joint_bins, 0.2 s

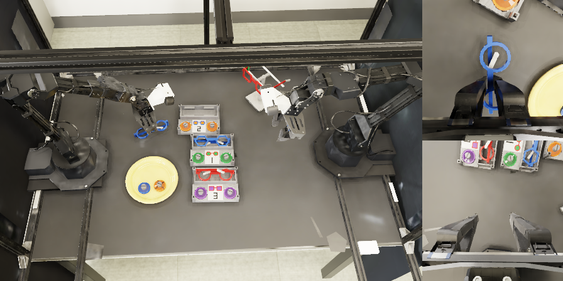R joints 7 -27 32 0 67 0, -31 -192 228, -5 35 -94, 99 10 -1, 51. L joints 24 -10 48 -1 41 2, 116 212 60, 6 -18 -98, -92 -39 1, 8. Camera -628 38 1175, 52 -3 -86, -5 -100 0

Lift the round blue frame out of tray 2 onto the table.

128 128 128 128 128 128 207 128 131 129 128 124 128 0
